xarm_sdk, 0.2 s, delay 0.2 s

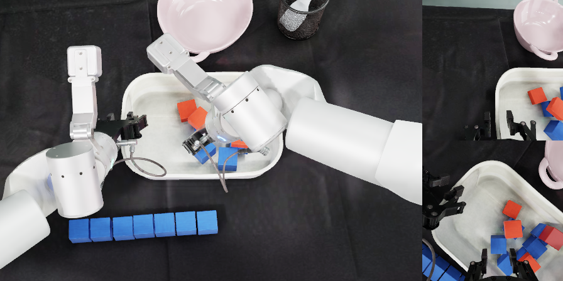R 480 13 99, 26 22 -94, 64 -77 -1, 34. L 516 143 86, 64 -13 -76, -3 -99 15, 25. Camera 91 22 1110, 35 -2 -94, -6 -100 0
right.set_servo_cartesian([480.1, 13.2, 98.6, -179.5, -20.0, 39.4])
right.set_gripper_position(409)
left.set_servo_cartesian([516.1, 143.0, 86.5, 168.9, -39.5, 5.3])
left.set_gripper_position(299)

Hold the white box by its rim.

right.set_servo_cartesian([481.9, 11.2, 95.9, -180.2, -19.9, 39.8])
right.set_gripper_position(419)
left.set_servo_cartesian([515.6, 140.5, 73.3, 168.9, -39.4, 5.3])
left.set_gripper_position(288)
